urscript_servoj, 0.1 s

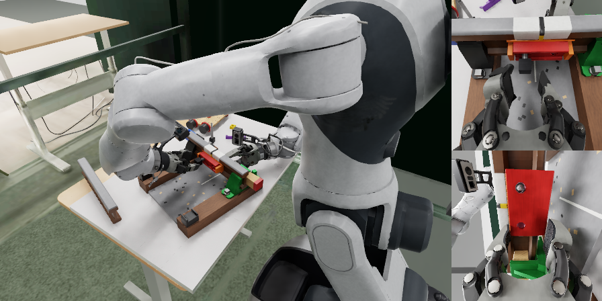R joints -48 -53 -15 -82 32 -43 -20, 299 24 81, 52 85 -3, 2 -4 -100, 53. L joints 7 -62 44 -55 60 -38 56, 380 109 100, -24 -83 -50, -96 27 0, 34. Camera -114 660 698, 44 -67 -60, -83 -55 0
servoj([-0.8449, -0.9277, -0.2653, -1.4325, 0.5572, -0.7426, -0.3462]) # right
rq_move(143) # right
servoj([0.1305, -1.0858, 0.7652, -0.9574, 1.0556, -0.6649, 0.9811]) # left
rq_move(182) # left

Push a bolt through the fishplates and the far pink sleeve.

servoj([-0.8433, -0.9314, -0.2641, -1.4325, 0.5585, -0.7399, -0.3460]) # right
rq_move(229) # right
servoj([0.1377, -1.0960, 0.7580, -0.9573, 1.0433, -0.6580, 0.9652]) # left
rq_move(181) # left
